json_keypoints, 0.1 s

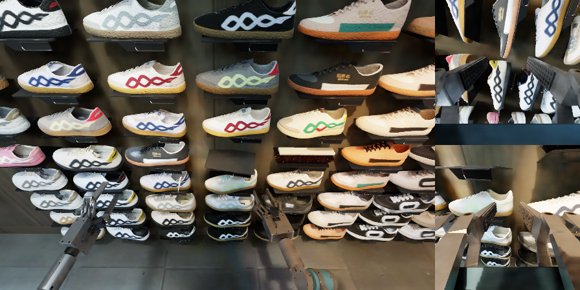R 580 -188 74, 97 16 -19, 16 -99 1, 47. L 514 392 177, 99 -12 -2, -4 -16 -99, 77. Base. Camera 51 -1 810, 75 0 -66, 0 -100 0
{"right": {"points": [463.7, -206.6, 96.7, 574.7, -154.9, 73.8, 585.4, -220.9, 74.4]}, "left": {"points": [395.3, 407.3, 178.8, 512.6, 385.0, 129.0, 516.2, 400.0, 224.4]}, "base": [0.0, 0.0, 0.000]}

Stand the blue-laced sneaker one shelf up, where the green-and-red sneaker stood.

{"right": {"points": [474.1, -212.0, 97.4, 584.7, -159.3, 73.5, 595.8, -227.3, 74.2]}, "left": {"points": [395.3, 407.2, 178.7, 512.6, 384.8, 127.9, 516.2, 400.2, 225.5]}}
